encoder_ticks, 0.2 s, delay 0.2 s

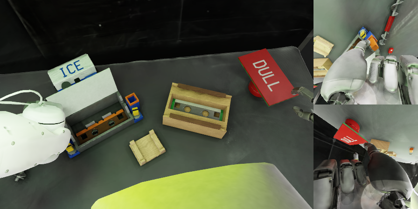R joints -23 -73 90 89 -123 -41 17, 428 -414 137, 64 22 -74, -73 -14 -67, 37, tips -49 -71 200, -47 -117 200, -25 -78 96, -5 -80 91, 14 -87 81. L joints 132 -25 -78 105 -46 -7 -37, 454 292 114, -12 29 -95, 94 35 -1, 31, tips -48 74 196, -46 114 196, -26 76 99, -5 79 94, 13 84 83. Camera 167 43 784, 44 -7 -90, -16 -99 0
1786,1220,3074,3065,645,1580,2238,37,-49,-71,200,-47,-117,200,-25,-78,96,-5,-80,91,14,-87,81,3545,1763,1156,3240,1519,1966,1624,31,-48,74,196,-46,114,196,-26,76,99,-5,79,94,13,84,83

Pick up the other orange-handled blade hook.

1786,1220,3074,3065,645,1580,2238,38,-49,-71,200,-47,-117,200,-25,-78,96,-5,-80,91,14,-87,81,3565,1693,1138,3262,1491,1907,1681,35,-48,74,196,-46,113,196,-26,76,99,-5,79,94,13,84,83
